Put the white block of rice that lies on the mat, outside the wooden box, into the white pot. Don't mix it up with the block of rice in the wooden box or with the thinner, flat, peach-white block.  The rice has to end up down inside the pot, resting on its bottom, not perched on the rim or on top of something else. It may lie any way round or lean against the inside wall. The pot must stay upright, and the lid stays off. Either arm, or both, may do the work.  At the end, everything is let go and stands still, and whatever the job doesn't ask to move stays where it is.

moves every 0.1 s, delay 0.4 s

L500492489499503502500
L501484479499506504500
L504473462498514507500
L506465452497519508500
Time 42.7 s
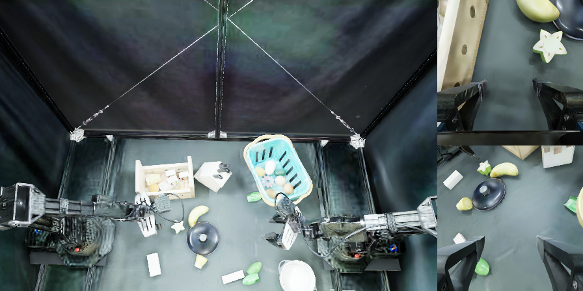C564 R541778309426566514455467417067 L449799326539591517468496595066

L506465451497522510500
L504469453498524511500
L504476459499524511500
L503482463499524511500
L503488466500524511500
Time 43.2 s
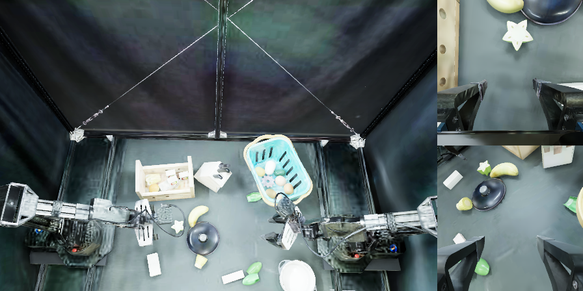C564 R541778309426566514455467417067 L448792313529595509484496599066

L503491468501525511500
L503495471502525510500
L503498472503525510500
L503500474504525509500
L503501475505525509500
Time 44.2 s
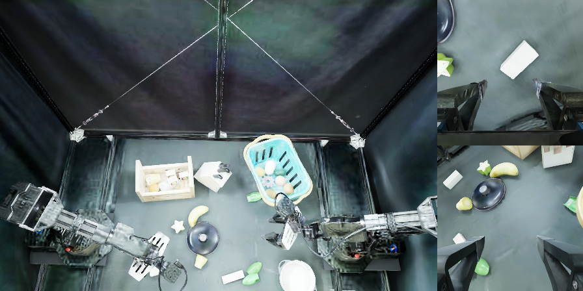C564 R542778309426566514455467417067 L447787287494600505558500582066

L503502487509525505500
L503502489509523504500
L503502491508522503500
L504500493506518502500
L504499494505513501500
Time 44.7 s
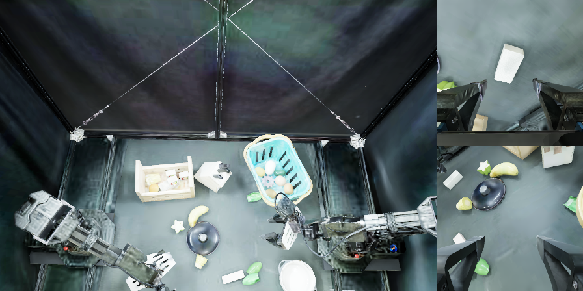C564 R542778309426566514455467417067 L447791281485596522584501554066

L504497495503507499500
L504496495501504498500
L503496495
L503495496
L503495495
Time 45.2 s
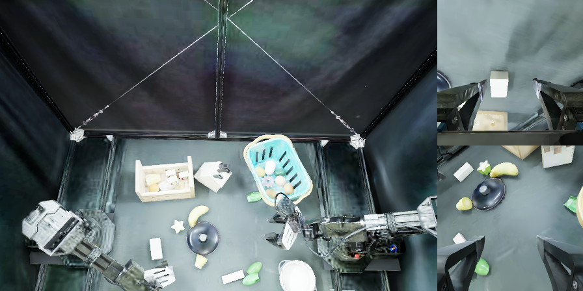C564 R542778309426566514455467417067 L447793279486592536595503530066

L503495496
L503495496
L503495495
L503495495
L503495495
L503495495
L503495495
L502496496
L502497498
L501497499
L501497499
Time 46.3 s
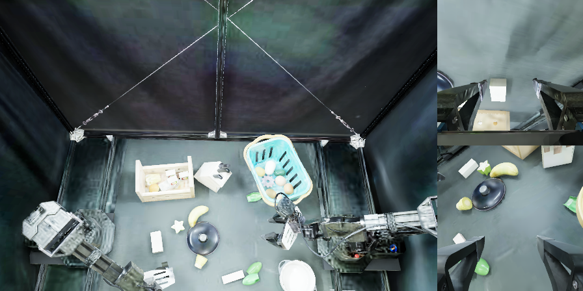C564 R542778309426566514455467417067 L447793279487592537596502528066

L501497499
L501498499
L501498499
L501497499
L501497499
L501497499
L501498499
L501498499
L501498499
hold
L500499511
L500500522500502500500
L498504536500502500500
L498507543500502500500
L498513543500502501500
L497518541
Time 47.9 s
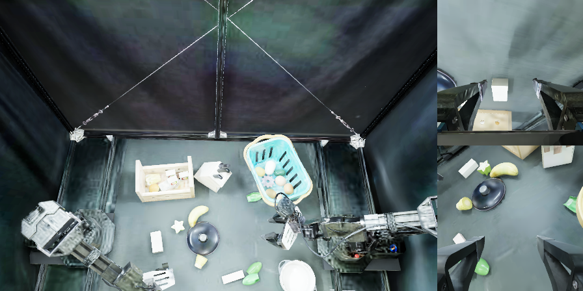C564 R542778309426566514455467417067 L448792279489592537597501526066

L496523529501501501500
L496525518
L495523509
L494520506
L494514506501498502460
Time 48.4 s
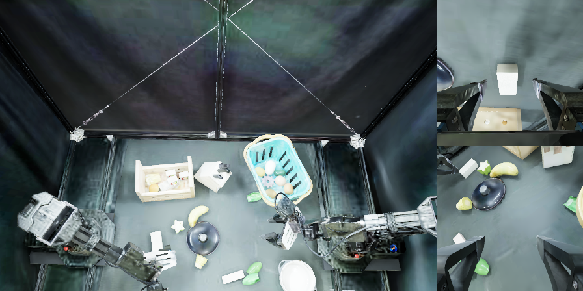C564 R542778309426566514455467417067 L449796295491593537598501521066

L494509506501498502460
L494506506501498502468
L494505505501498502486
L494505506501498502486
L494505505501498502486
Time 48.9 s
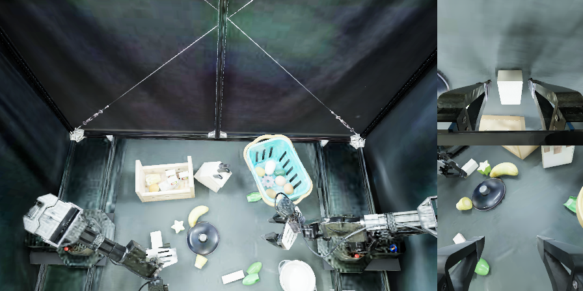C564 R542778309426566514455467417067 L449802297493593537598500519044

L494504505
L494505505
L494505505
L494505506
L494505506
L494505505
L494505505
L494505505
L494505506
L494505505
L494505505
L494505505
L494505505
R495500498498503496500 L497494504
R490499496497507493500 L499482503
R480496492494511489500 L514470498
R472493489493513486500 L528463494
R468492489491515484500 L539466490499497500490
R466490488490515483500 L544472488499496500490
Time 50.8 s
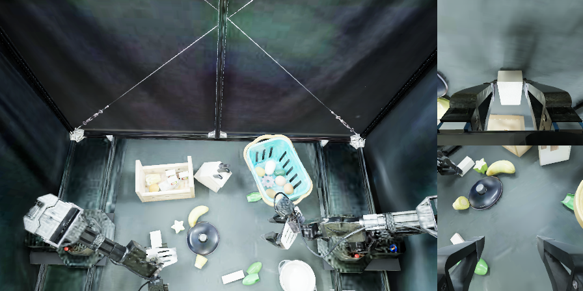C564 R542779309429569516451468419067 L449801297492592537598501520035

R465490488488515483500 L549480487500496501490
R464489487488515483500 L551485486500496501490
R463489488487515483500 L553490485500497501490
R463488489487514483500 L553492486500497501490
R461487488486514484500 L554494485499497500490
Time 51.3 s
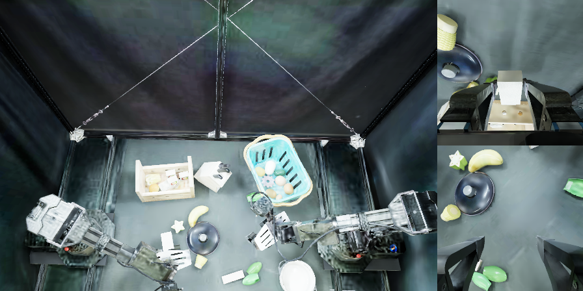C564 R531779306454586520427475436067 L463787293491593537598501521035

R460487485486513484500 L555495486499496500490
R462488483486512486500 L552497487499496500490
R464488481486511487500 L548498489500497500490
R471489481489508491500 L538498492
R477489481491506494500 L529498494
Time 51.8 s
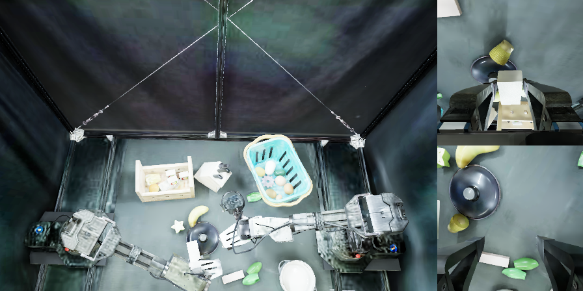C564 R516778301485598509409490459067 L487783285490593536597501524035

R486488487495504498500 L517497499
R492487493497502501500 L508497503
R495486496499500503500 L504497505
R496487497500500504500 L503497505
R497487498500500504500 L502498504
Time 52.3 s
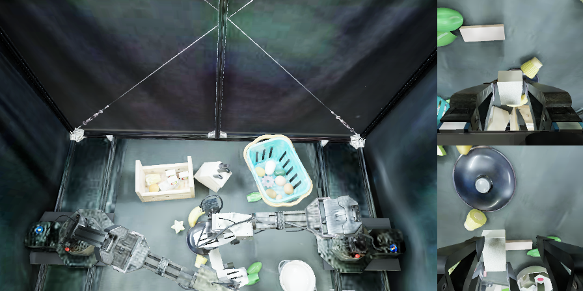C564 R504779294505600493404503473067 L504783279488593536597502526035

R497487498500500503500 L501498502
R498487497500500503500
R497487498500500503500
R497487498499500503500
R497487497499500503500
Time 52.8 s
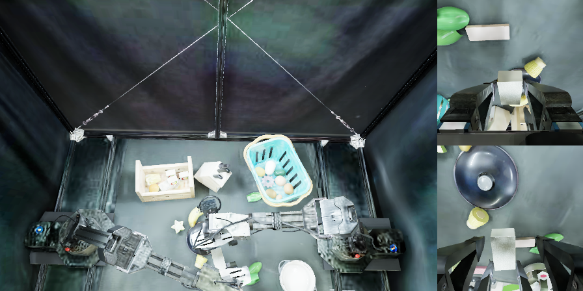C564 R503779293506599492404504474067 L505782280488593536596502527035

R497487498500500504500
R496487499500500504500
R497487498500500503500
R498487498500500503500
R497487498500500503500
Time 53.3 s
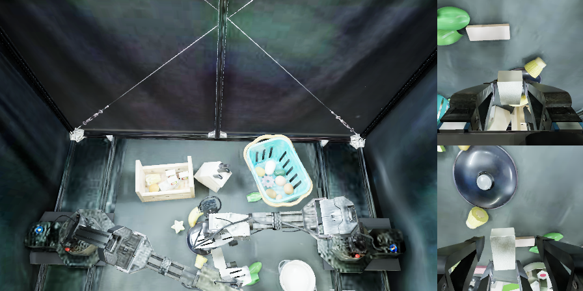C564 R503779293506599491404504474067 L505782280488593536596502527035

R497487498500500503500
R497487498500500504500
R498494490500499504493
R500500482500499503493
R501503479500499503495
R502504479
R501500487
R500495493
R500492497
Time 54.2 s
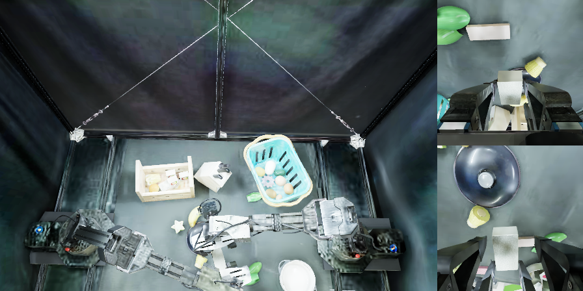C564 R503781291505600492403503474061 L505782280488593536596502527035

R500491497
R500491497
R500491497
R499490497
R499490497
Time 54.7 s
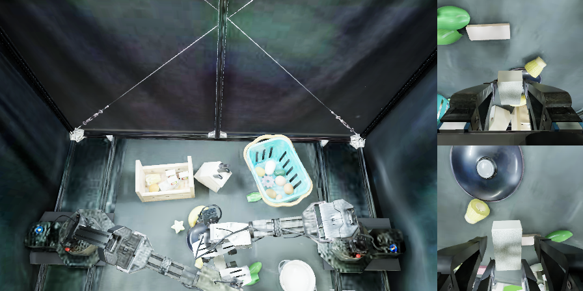C564 R503783287505600492404502473060 L505782280488593536596502527035

R500491497
R499490497
R499490497
R499490497
R500491497
R499490497
R500490495500499502488
R501491491500499502488
R501491492500499502465
R501490494500499502471
R501492497500500501483
R501491497500500501485
R501490497500499501485
R501490497500500502485
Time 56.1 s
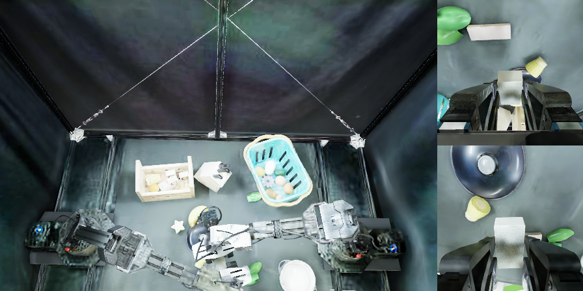C564 R503783286504600492404502473036 L506782280489593536596501527035

R501491496
R501490496
R502491496
R502491496
R502490496
R502491496
R502490496
R502491496
R502491496
R502491497
R502492497
R501493496 L499502499
R501494496 L499502499
R501495496 L499503499
R501496497 L499503499
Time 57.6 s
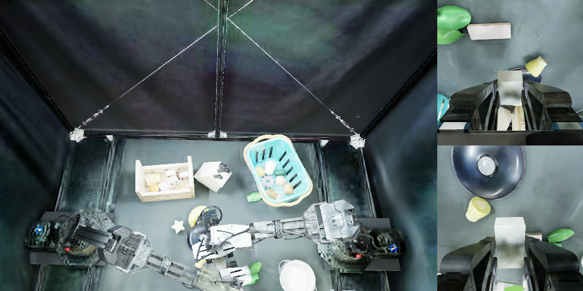C564 R503783286504600492403501474035 L506781280489593536596501526035

R501496496 L499503499
R500495497 L499503499
R500495496 L498504499
R500495496 L498504499
R500495497 L498503499
R500495497 L498503499
R500496497 L498504499
R500496497 L498505500
R499497497 L498504499
R500498497 L498505499
R500497497 L498505499
R500498497 L498505499
R500498497 L498505500
R500498497 L498505499
R500498497 L498506500
R500498497 L497506499
R499497497 L498505500500499501516
R500499497 L498505500499499502516
L498506500500500502512
R497504506 L500506501
R497505508 L501506501
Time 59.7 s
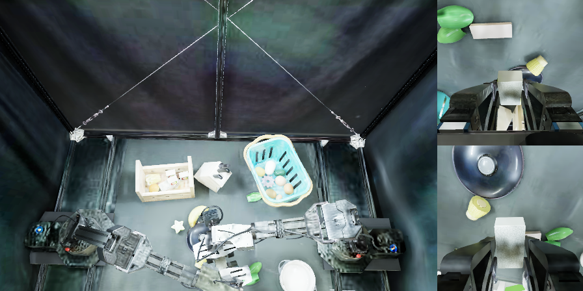C564 R504781286503600492404501474035 L506780280490593536596500527038

R496505508 L501506501
R496505508 L501506501
R496505508 L501495496500500500518
R496505508 L501485489500500500518
R496505508 L492477482500501500510
R496505508 L483476475
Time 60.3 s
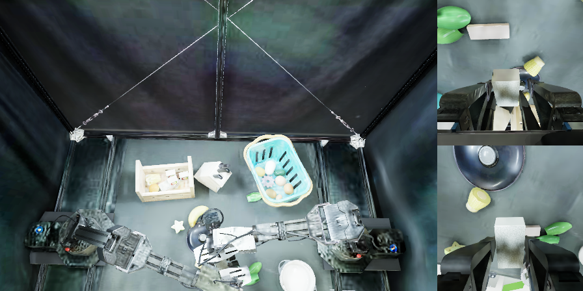C564 R504780283503600491404501472035 L505781279489593535596501528049

R509504511501501500490 L471480473
R523504513 L463481476
R541503509501498500490 L465489483
R552504506501497501490 L472495489
R558506499501495501490 L485499494
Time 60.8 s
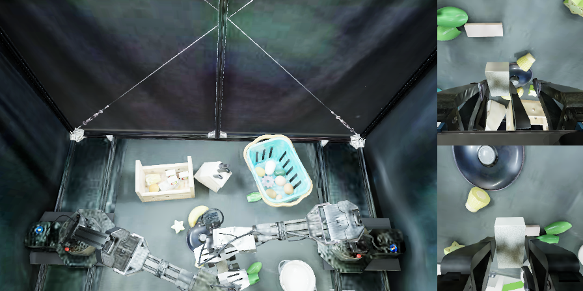C564 R505780283504600491404501472035 L501773275487593535596502529066

R560508494502494500490 L494502497
R561510491502494500490 L498502498
R560512488502494500490 L499502498
R560513488502494500490 L500501498
R560514488503493499490 L500502498
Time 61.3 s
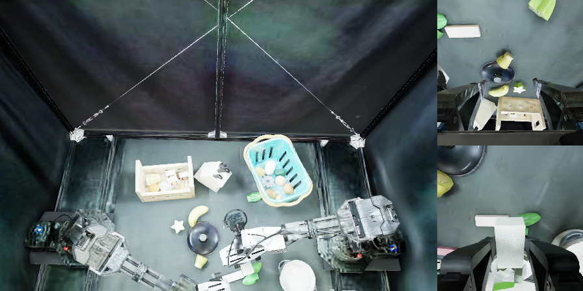C564 R527778282503600492406500467035 L490768269488593535596502528066

R556515489503494499490 L500502498
R552515490503495499490 L500502497
R541515494502497498490 L500502498
R530515498502497498490 L500502498
R514512502502499498490 L500501498
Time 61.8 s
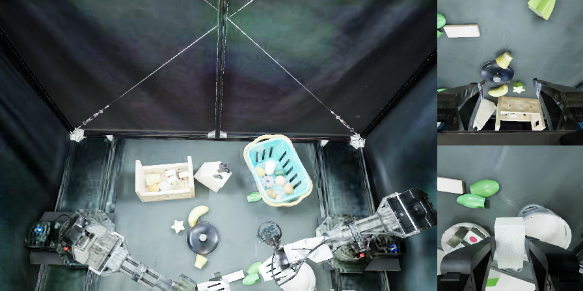C564 R555779274502600493410499456035 L489768269488593535596502528066

R504510504503501498490 L500502497
R498510505503502498490 L500502498
R497510505503502498490 L500502497
R497510505502501498490 L500502498
R497509505502501498490 L500502497
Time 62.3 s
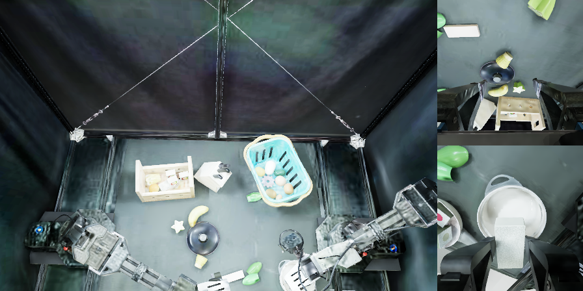C564 R571781270502600493414498450035 L489768269488593535596502528066

R496509505502502497490 L500502498
R496509505503501498490 L500502498
R496510505503501498490 L500502497
R496510504502501497490 L500502498
R496509504502502498490 L500502498
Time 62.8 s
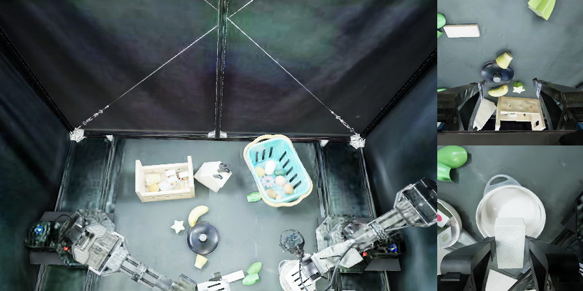C564 R571781270501600494413498450035 L489768269488593535596502528066

R496510505503502497490 L500502497
R496510505503501497490 L500502497
R496510504502501497490 L500502497
R495520506502502498490 L500502498
R495530508503502498490 L500502498
R495541508503502498490 L500501497
R496547508503501497490 L500501498
R496546508502501497490 L500501498
R497542508502502497490 L500501498
R498534508502502497490 L499501498
R499528507502502497490 L500501498
R500520508503502497490
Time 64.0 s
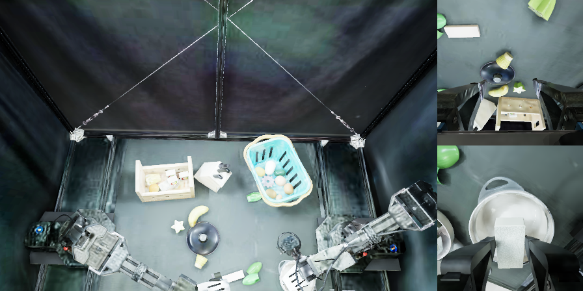C564 R571792270501600494414498449035 L489769269488593535596502528066

R499514508503502497490
R500512508503502497490
R500511507502502497490
R500511508502502497490
R500511508502502497490
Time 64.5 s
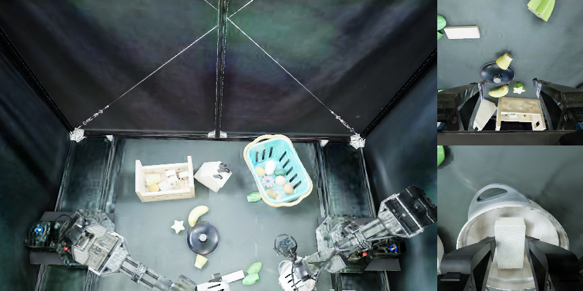C564 R570800270501600493414497450035 L489769269488593535596502528066

R500511508503501497490
R500511508503501497490
R500511508503502497490
R500511508502502497490
R500511507502501497490
R500511508503502497490
R500511508503502497490
R500510507502502497490
R499513509502502497490
R500516511503501497490
R500517512503501497490
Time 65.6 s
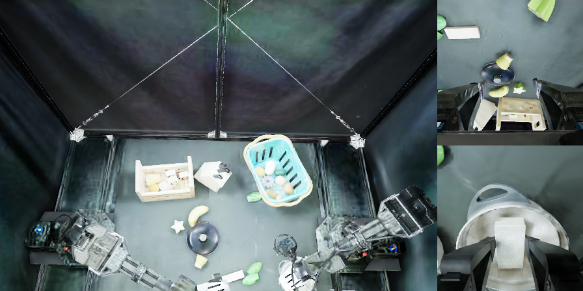C564 R570801270501600493414497450035 L489769269488593535596501528066

R500516511503502497490
R499513510502502497514
R500512509502502497508
R500511509502501497505
R501511509503501496500
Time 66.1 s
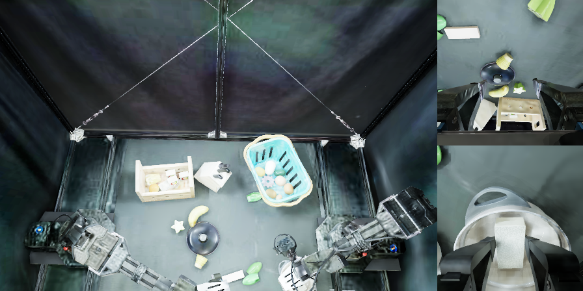C564 R570802271501600493414497450035 L489769269488593535596501528066

R501511508503502497500
R501511508503502497500
R501500508502502497500
R500488507502501497500
R499471508502501497500
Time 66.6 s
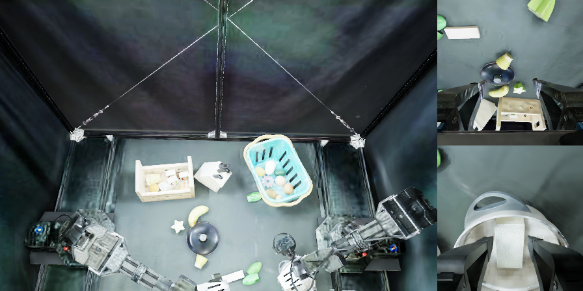C564 R570802271501600493414497450043 L489769269488593535596501528066

R495459508502502498500
R494458516502503499500
R492461523502503499500
R490472538502502499523
R489481549502502498523
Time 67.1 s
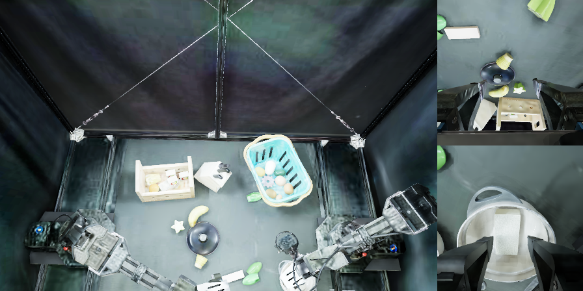C564 R571794272502600494414499449043 L489769269488593535596502528066

R488491552502503498513
R489496549502504498500
R491500539501503498500
R492502532501503498500
R492504521
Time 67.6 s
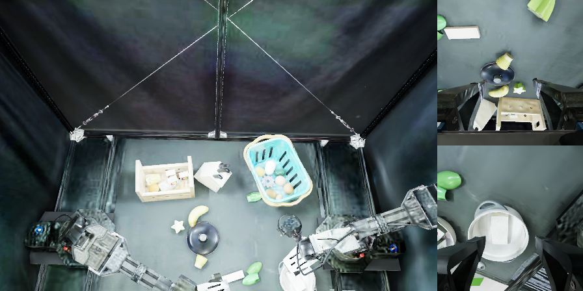C564 R570779284502600494414499449065 L489769269488593535596502528066

R493504513
R494505508
R494505507
R494505507
R494505507
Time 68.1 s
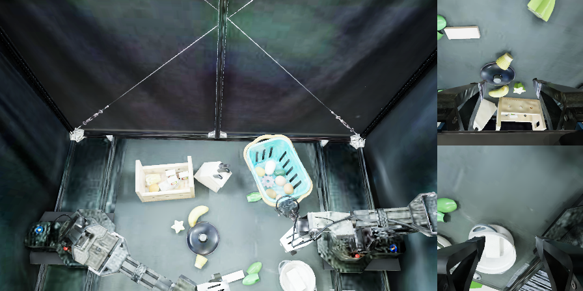C564 R569777296502600494413499450065 L489769269488593535596502528066

R494505507
R494505507
R495505506
R497503503
R498502501
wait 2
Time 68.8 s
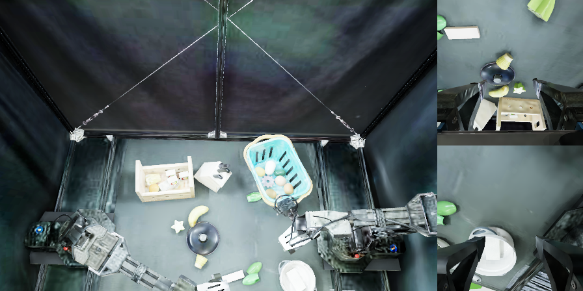C564 R568778297503600495413500451065 L489769269488593535596502528066

hold
hold
hold
hold
hold
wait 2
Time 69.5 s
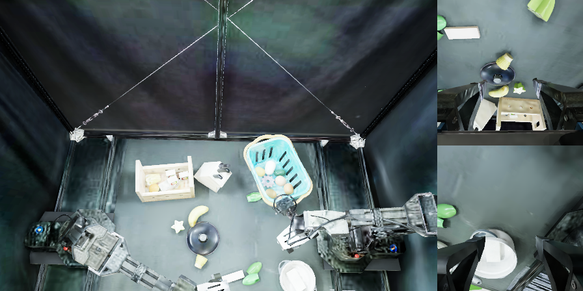C564 R568778298504600495413501451065 L489769269488593535596502528066

hold
hold
hold
hold
hold
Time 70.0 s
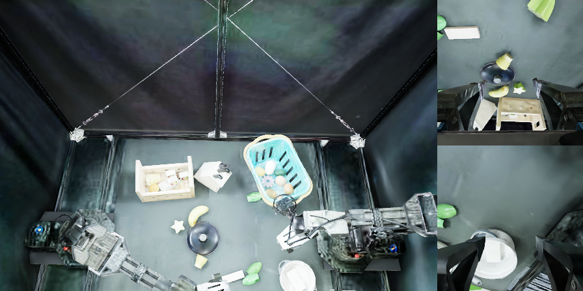C564 R568778298504600495413501451065 L489769269488593535596502528066

done
